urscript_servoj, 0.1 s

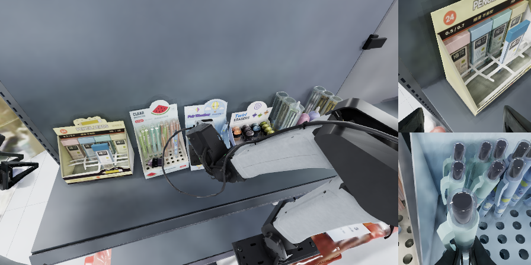R joints 32 78 26 13 29 22, 325 -120 87, 83 -4 -56, -6 -100 -2, 9. L joints 47 103 75 -58 58 85, 335 377 156, 64 -55 -54, -65 -76 1, 67. Camera -83 -4 562, 70 -18 -69, -25 -97 0
servoj([0.5616, 1.3617, 0.4470, 0.2278, 0.4991, 0.3917]) # right
rq_move(231) # right
servoj([0.8139, 1.8042, 1.3086, -1.0054, 1.0076, 1.4749]) # left
rq_move(82) # left

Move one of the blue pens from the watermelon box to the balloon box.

servoj([0.5629, 1.4021, 0.4324, 0.2835, 0.5013, 0.3927]) # right
rq_move(247) # right
rq_move(84) # left
